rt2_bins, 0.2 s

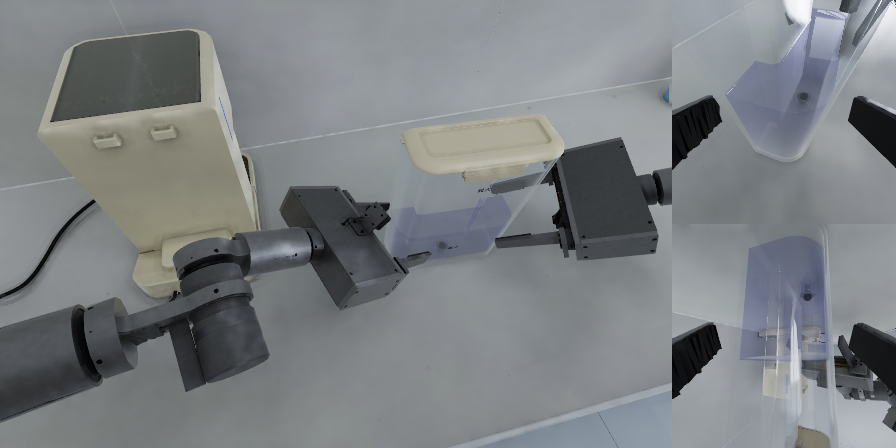R 627 -315 83, 14 85 -50, -99 16 0, 96. L 596 -157 79, 43 -75 -50, -87 -50 1, 95. Camera 298 -60 545, 56 0 -83, 0 -100 0

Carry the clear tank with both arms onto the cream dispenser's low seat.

0 128 128 127 128 128 125 0 129 127 128 128 128 128 1
